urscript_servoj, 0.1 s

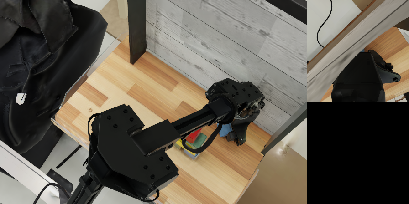R joints -18 33 1 1 56 23, 364 -119 30, 1 0 -100, -68 -73 0, 42. Camera 86 -132 764, 29 21 -93, 58 -82 0
servoj([-0.3216, 0.5749, 0.0227, 0.0250, 0.9761, 0.4094])
rq_move(64)

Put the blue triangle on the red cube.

servoj([-0.3234, 0.6003, 0.0239, 0.0260, 0.9581, 0.4078])
rq_move(61)
